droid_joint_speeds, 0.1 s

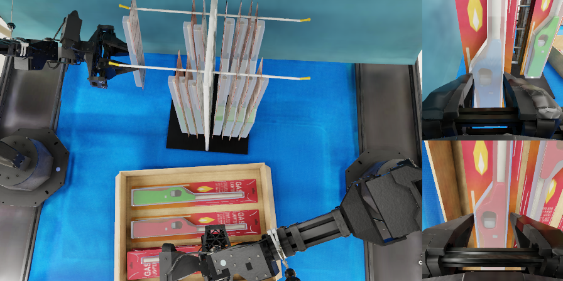R joints 24 30 -5 2 66 16, -196 -41 58, 0 -2 -100, 99 14 -1, 50. L joints 76 13 48 -98 78 150, 264 192 157, -1 -99 -11, -100 1 1, 36. Camera -141 -16 916, 27 1 -96, 6 -100 1

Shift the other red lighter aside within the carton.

[0.00, 0.00, 0.00, 0.00, 0.00, 0.00, 0.34, -0.09, 0.01, -0.02, -0.06, -0.04, 0.00, 1.00]
